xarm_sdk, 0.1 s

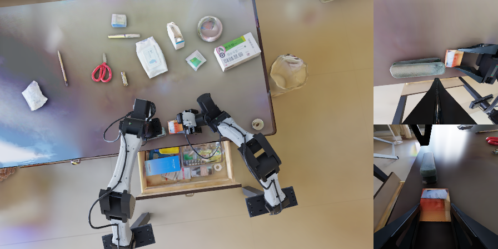R 410 -11 14, 5 86 -51, 100 -8 -4, 57. L 405 89 87, -1 -25 -97, 0 -97 25, 0. Camera 248 -3 1233, 13 -3 -99, -25 -97 0
right.set_servo_cartesian([410.2, -11.5, 13.6, -175.7, -59.2, 81.5])
right.set_gripper_position(491)
left.set_servo_cartesian([405.1, 88.9, 87.0, 165.5, 0.6, 0.1])
left.set_gripper_position(0)

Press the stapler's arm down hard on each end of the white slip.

right.set_servo_cartesian([415.8, -5.7, 24.2, -178.1, -60.6, 83.7])
right.set_gripper_position(458)
left.set_servo_cartesian([405.8, 88.5, 87.3, 165.4, 0.5, 0.0])
